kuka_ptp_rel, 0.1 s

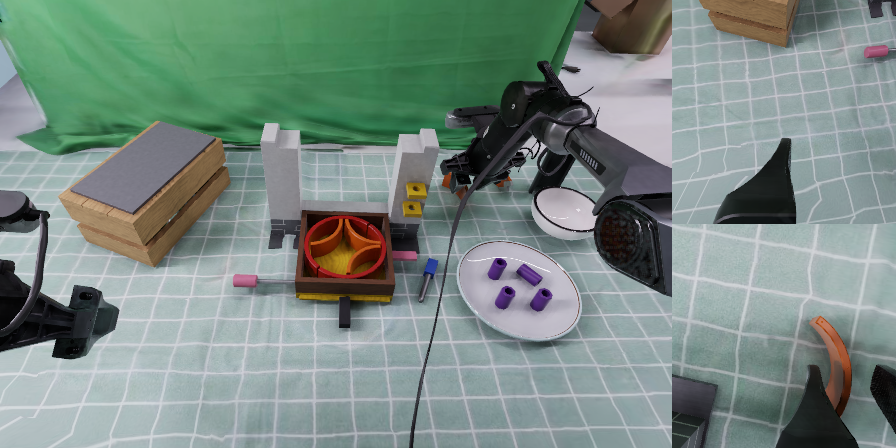R joints 5 144 -129 -1 54 -5, 571 -219 39, 33 8 -94, 21 -98 -1, 40. L joints -3 47 -39 -1 54 5, 206 278 181, 51 -6 -86, -11 -99 0, 83. Camera 12 29 517, 69 -2 -73, 1 -100 3

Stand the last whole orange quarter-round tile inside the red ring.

R: PTP_REL {A1 0.00, A2 0.18, A3 -0.24, A4 0.00, A5 0.07, A6 0.00}
R: GRIP(39.9)
L: GRIP(82.3)
